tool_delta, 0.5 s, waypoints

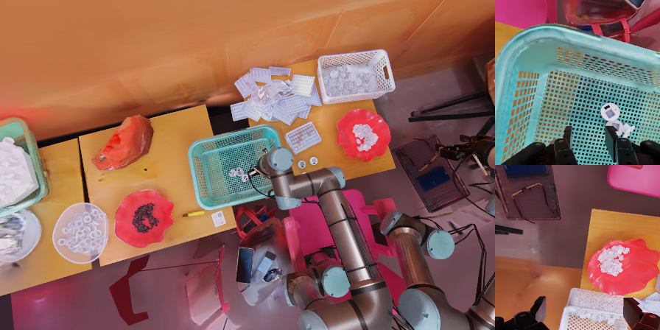R 688 938 227, -16 88 45, -94 0 -34, 87. L 44 1135 159, -18 98 2, -87 -15 -46, 42. Camera 1249, 0 99 16, 100 0 0

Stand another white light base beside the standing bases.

R500500500500500500501 L491549540495497458505
